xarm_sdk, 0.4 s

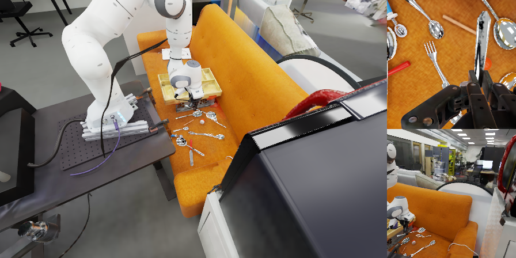R 448 30 184, 3 0 -100, 82 57 2, 11. Camera 78 -663 1038, 27 52 -81, 89 -46 0
arm.set_servo_cartesian([447.9, 29.5, 183.9, 178.7, 1.1, 124.4])
arm.set_gripper_position(110)

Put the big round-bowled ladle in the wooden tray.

arm.set_servo_cartesian([450.8, 86.7, 225.3, 180.1, 0.1, 146.1])
arm.set_gripper_position(0)
